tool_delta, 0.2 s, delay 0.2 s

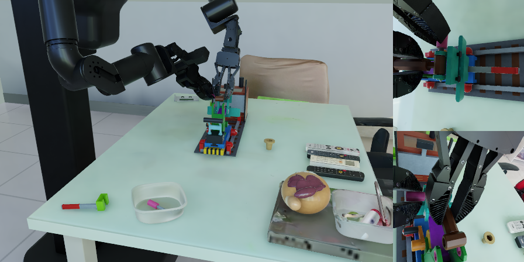R 51 385 1328, 64 69 35, -20 58 -79, 16. L 89 376 1279, -17 93 -32, 96 10 -24, 19. Camera 556, 0 37 93, 100 0 0

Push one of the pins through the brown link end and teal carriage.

R508500503500500500484 L499493502502500500481
